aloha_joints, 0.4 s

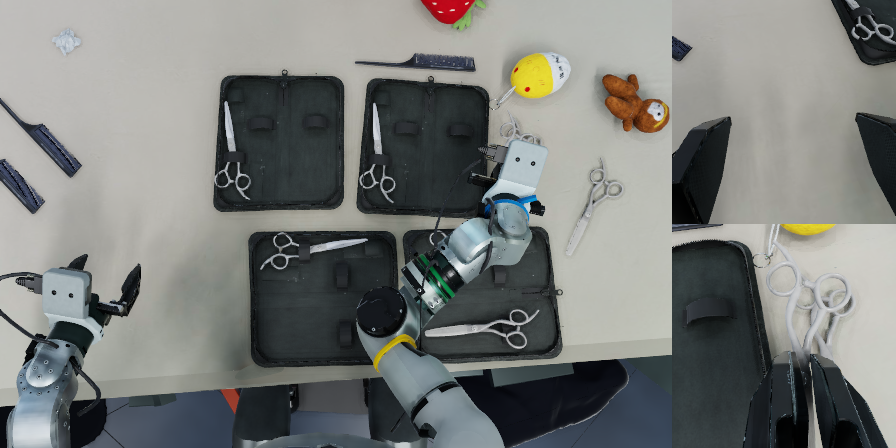R joints -73 16 -75 -3 -89 41 52, 368 -300 52, 70 -32 -64, -36 -93 7, 11. L joints 27 57 47 -32 -58 50 -13, 267 273 92, 81 -22 -54, -26 -97 0, 70. Camera 152 -9 845, 19 -4 -98, -9 -100 2
[0.467, 1.000, 0.816, -0.553, -1.013, 0.867, -0.234, 0.86, -1.268, 0.288, -1.317, -0.059, -1.555, 0.723, 0.905, 0.14]

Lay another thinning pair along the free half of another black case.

[0.467, 1.000, 0.816, -0.553, -1.013, 0.867, -0.234, 0.86, -1.234, 0.349, -1.259, -0.031, -1.494, 0.618, 0.941, 0.00]
